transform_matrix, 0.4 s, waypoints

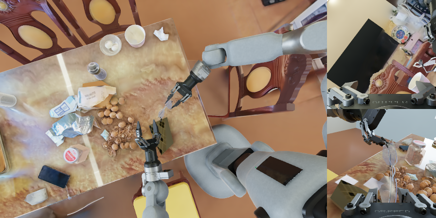R 490 105 201, -8 91 -41, 97 16 17, 34. L 496 228 287, 84 -54 3, -29 -50 -81, 101. Camera 427 191 1102, 7 -6 -100, -65 -76 0
right matrix: -0.225 0.971 -0.078 0.490 0.384 0.162 0.909 0.105 0.895 0.175 -0.410 0.201; gripper: 0.034
left matrix: -0.451 -0.290 0.844 0.496 -0.678 -0.504 -0.535 0.228 0.580 -0.814 0.030 0.287; gripper: 0.101

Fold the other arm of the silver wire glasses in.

right matrix: -0.273 0.958 -0.089 0.483 0.408 0.200 0.891 0.119 0.871 0.207 -0.446 0.195; gripper: 0.000
left matrix: -0.449 -0.288 0.846 0.496 -0.680 -0.504 -0.533 0.252 0.580 -0.814 0.030 0.292
